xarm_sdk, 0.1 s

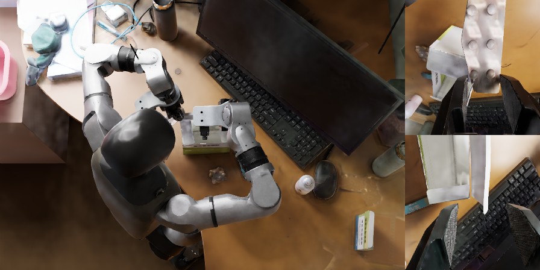R 262 -1 181, 9 36 -93, 60 72 34, 46. L 187 96 126, 5 -28 -96, 41 88 -23, 31. Camera -62 -281 1528, 18 20 -96, 74 -67 0
right.set_servo_cartesian([261.5, -0.5, 181.3, 160.1, -8.6, 143.4])
right.set_gripper_position(475)
left.set_servo_cartesian([187.1, 96.5, 125.7, -166.4, 8.9, 157.3])
left.set_gripper_position(317)

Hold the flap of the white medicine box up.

right.set_servo_cartesian([271.7, 15.0, 161.1, 159.4, -5.8, 147.3])
right.set_gripper_position(428)
left.set_servo_cartesian([187.3, 96.5, 125.7, -166.3, 8.9, 157.3])
left.set_gripper_position(214)
